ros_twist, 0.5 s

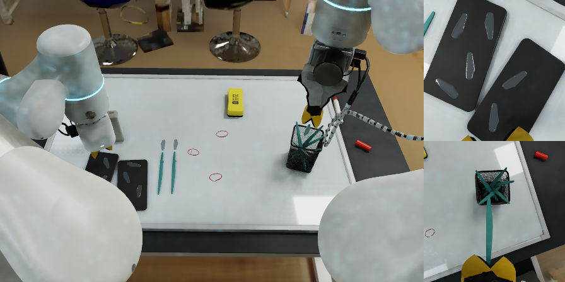R 582 -203 264, 0 0 -100, -38 -92 0, 6. L 671 304 62, 1 0 -100, -38 92 0, 23. Camera 61 34 836, 64 -3 -77, -3 -100 1

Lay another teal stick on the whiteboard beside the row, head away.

right_twist: {linear: {x: 0.080, y: 0.245, z: -0.010}, angular: {x: 0.00, y: 0.01, z: 0.32}}
right_gripper: {position: 0.000}
left_twist: {linear: {x: 0.000, y: 0.000, z: -0.052}, angular: {x: 0.00, y: 0.00, z: 0.00}}
left_gripper: {position: 0.023}
